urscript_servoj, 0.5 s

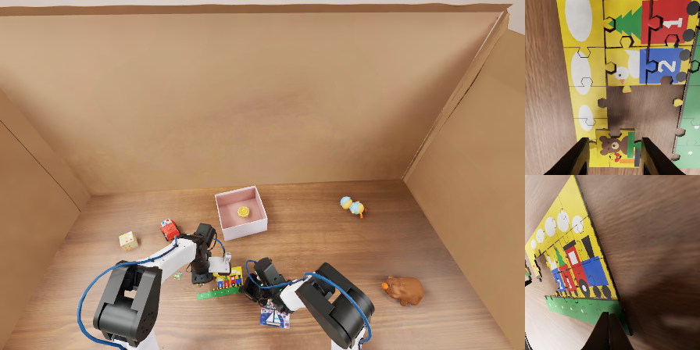R joints 38 105 33 25 -22 69, 259 32 14, 26 68 -68, -27 -63 -73, 2. L joints -16 106 63 -46 -1 69, 306 163 30, 2 0 -100, -99 -10 -2, 33. Camera -47 -32 909, 70 -3 -72, -6 -100 -1
servoj([0.6671, 1.8284, 0.5736, 0.4279, -0.3906, 1.2060]) # right
rq_move(251) # right
servoj([-0.2764, 1.8553, 1.1051, -0.8023, -0.0112, 1.1982]) # left
rq_move(167) # left

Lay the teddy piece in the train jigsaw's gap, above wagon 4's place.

servoj([0.6708, 1.8289, 0.5723, 0.4173, -0.3764, 1.2076]) # right
rq_move(247) # right
servoj([-0.2676, 1.8790, 1.1097, -0.8177, -0.0074, 1.2063]) # left
